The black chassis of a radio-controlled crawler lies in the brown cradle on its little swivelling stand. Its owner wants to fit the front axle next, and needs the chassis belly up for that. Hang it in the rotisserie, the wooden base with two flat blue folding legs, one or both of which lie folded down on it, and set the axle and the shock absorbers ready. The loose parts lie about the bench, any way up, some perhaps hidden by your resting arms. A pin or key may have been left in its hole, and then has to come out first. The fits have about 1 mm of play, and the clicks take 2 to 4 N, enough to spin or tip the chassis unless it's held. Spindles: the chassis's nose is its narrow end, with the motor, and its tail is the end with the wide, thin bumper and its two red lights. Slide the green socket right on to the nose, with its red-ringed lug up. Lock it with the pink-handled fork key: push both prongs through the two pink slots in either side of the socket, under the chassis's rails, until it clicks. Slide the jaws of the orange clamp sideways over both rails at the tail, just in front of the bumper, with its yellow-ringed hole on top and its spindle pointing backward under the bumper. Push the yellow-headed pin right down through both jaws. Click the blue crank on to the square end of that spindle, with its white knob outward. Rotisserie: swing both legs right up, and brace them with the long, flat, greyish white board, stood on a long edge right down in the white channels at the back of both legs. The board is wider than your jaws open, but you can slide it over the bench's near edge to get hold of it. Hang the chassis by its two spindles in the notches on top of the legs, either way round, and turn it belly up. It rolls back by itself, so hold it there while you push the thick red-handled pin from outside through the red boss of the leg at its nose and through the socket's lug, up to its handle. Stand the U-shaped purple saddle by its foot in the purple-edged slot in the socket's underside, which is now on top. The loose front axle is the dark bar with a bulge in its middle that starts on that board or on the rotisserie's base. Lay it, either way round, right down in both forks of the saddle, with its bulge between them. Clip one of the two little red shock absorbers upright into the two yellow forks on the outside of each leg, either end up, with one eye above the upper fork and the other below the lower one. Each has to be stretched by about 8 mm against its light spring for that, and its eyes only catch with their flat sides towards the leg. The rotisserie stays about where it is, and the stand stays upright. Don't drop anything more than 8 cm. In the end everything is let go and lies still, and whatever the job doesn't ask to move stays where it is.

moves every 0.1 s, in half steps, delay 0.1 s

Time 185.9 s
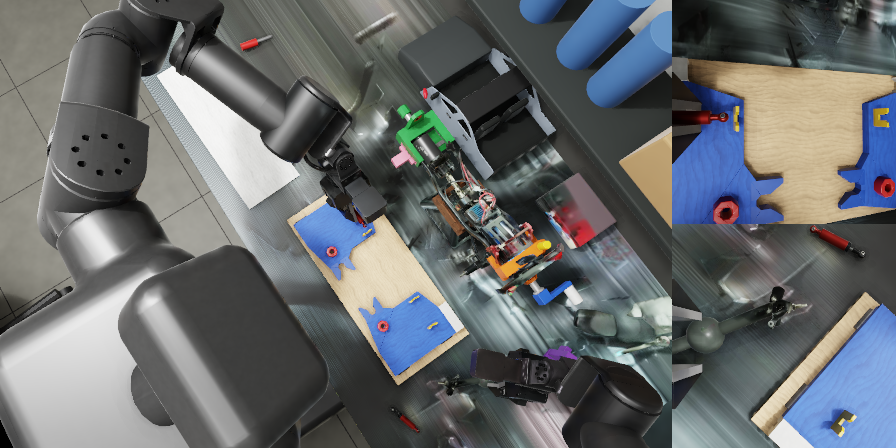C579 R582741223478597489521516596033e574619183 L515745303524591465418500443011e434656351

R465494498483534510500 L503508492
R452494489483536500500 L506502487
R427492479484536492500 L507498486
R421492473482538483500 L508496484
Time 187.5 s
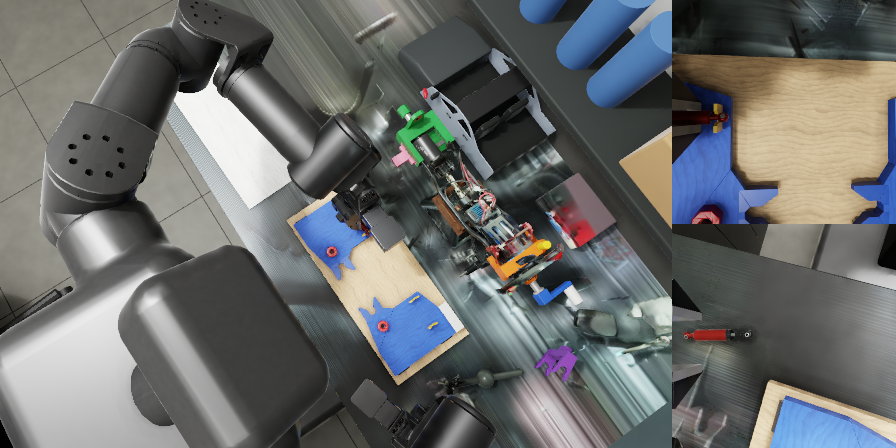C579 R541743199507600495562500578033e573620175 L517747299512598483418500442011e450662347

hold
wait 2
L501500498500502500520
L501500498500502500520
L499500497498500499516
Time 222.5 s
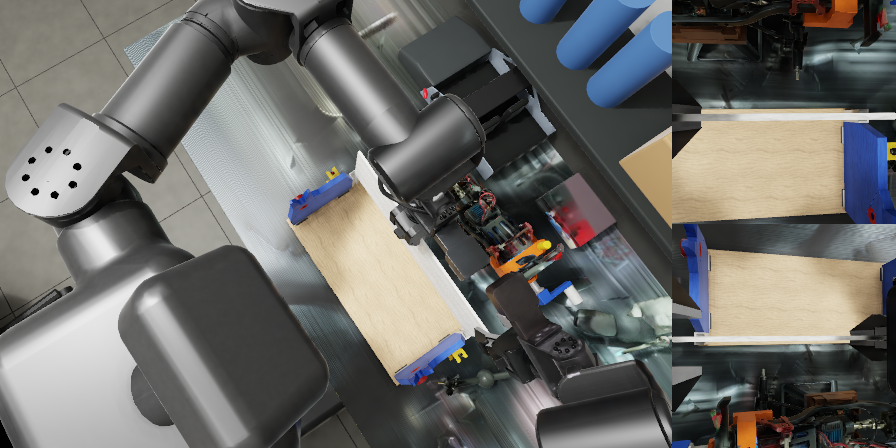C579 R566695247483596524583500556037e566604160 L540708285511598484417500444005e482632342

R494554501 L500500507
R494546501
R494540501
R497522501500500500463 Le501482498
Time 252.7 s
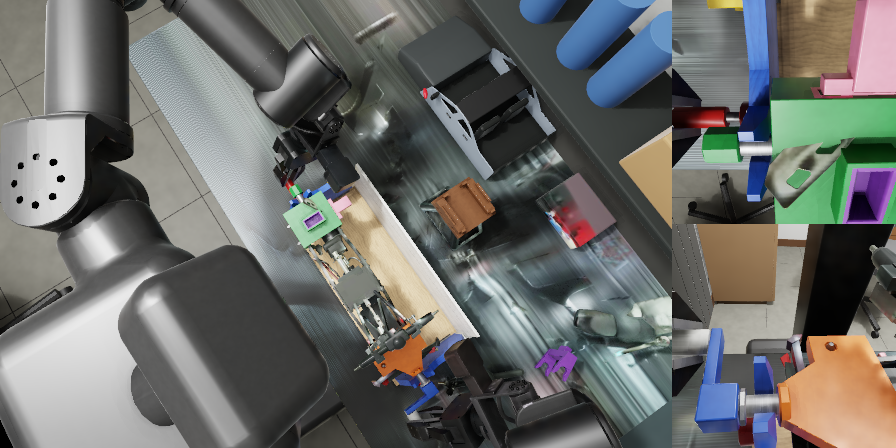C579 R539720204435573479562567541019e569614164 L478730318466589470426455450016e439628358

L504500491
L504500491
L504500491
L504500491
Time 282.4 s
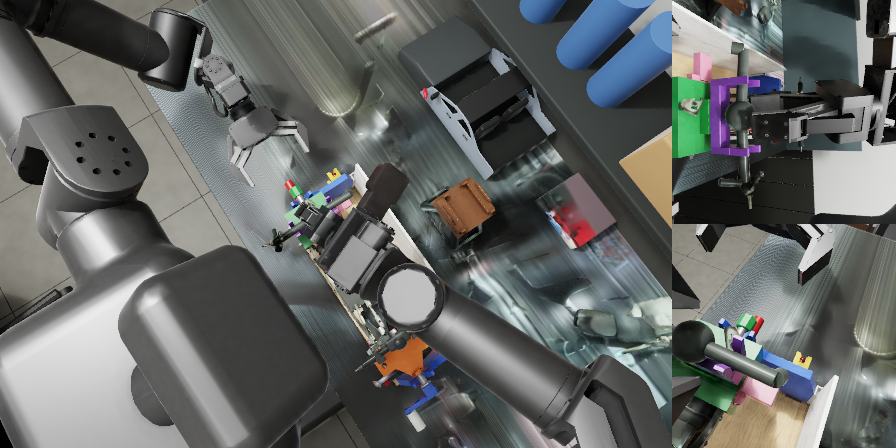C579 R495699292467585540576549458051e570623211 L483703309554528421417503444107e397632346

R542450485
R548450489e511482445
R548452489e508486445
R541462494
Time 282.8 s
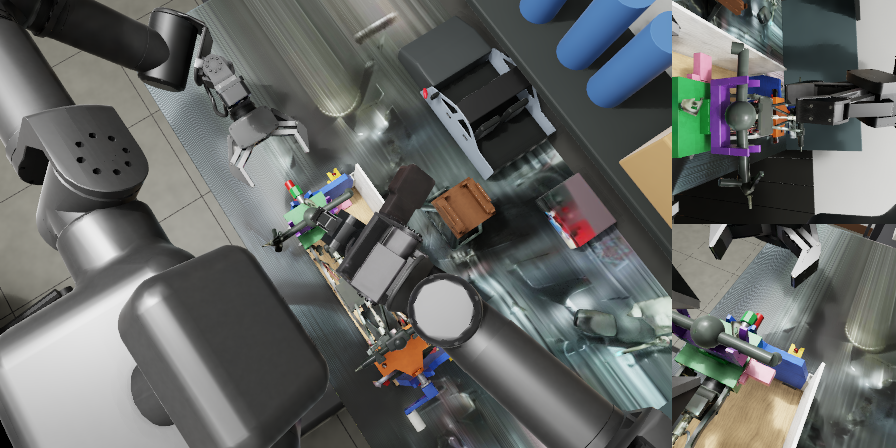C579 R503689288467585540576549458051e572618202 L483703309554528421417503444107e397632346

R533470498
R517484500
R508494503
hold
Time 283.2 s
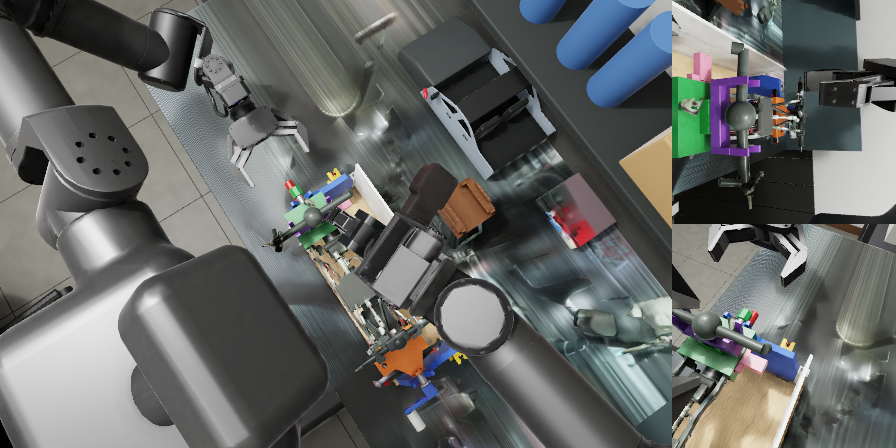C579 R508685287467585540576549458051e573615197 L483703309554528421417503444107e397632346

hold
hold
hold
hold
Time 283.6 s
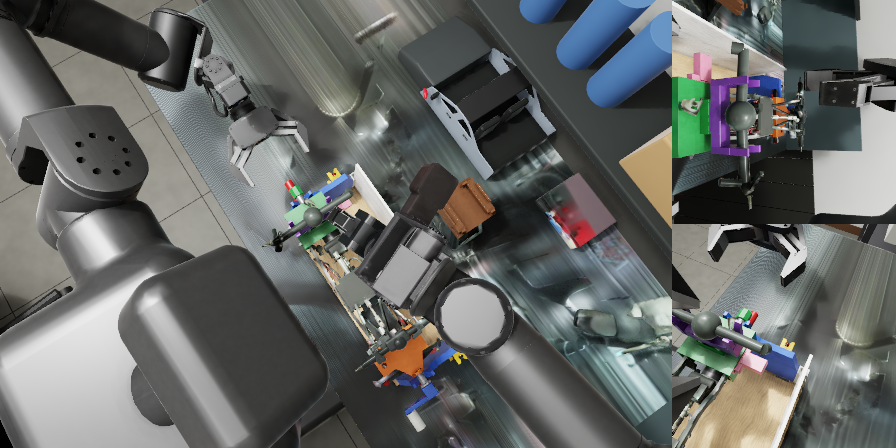C579 R508685287467585541576549458051e573615197 L483703309554528421417503444107e397632346

hold
hold
hold
hold
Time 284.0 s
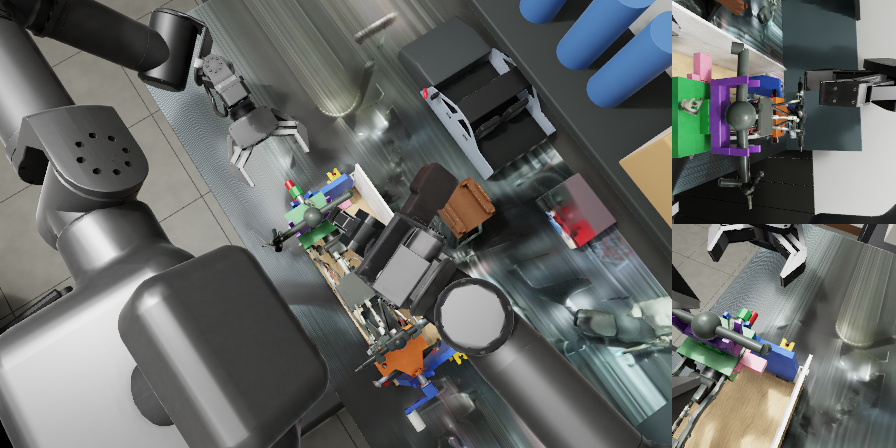C579 R508685287467585541576549458051e573615197 L483703309554528421417503444107e397632346

hold
hold
hold
hold
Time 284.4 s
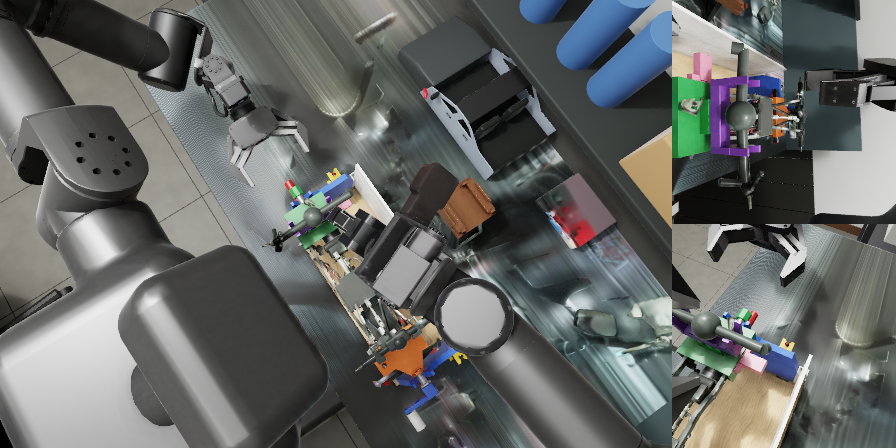C579 R508685287467585541576549458051e573615197 L483703309554528421417503444107e397632346

done
